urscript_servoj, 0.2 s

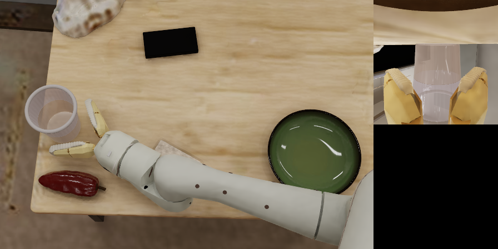R joints -20 93 86 98 14 -17 -106, 503 290 53, 49 85 -21, -86 50 -1, 115. Camera 157 23 1089, 33 2 -94, 5 -100 0
servoj([-0.3431, 1.6256, 1.4985, 1.7101, 0.2502, -0.3019, -1.8449])
rq_move(59)

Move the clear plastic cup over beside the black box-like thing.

servoj([-0.3185, 1.6394, 1.4972, 1.6876, 0.2463, -0.3032, -1.8461])
rq_move(128)
